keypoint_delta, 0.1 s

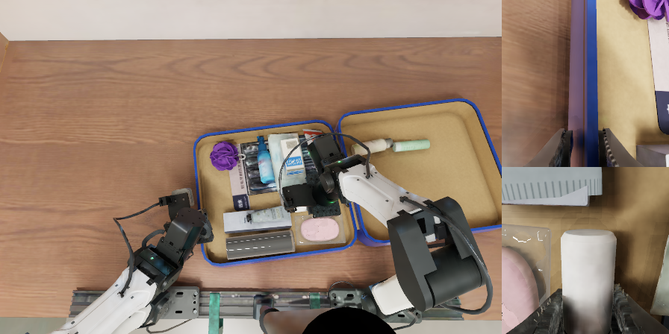R 136 886 218, -19 98 -3, -13 1 99, 28. L -142 870 189, 16 75 64, 94 -31 12, 15. Camera 914, -2 94 34, 100 2 0

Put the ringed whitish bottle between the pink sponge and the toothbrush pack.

R499498501496500507498500493 L500500500493503499507498501
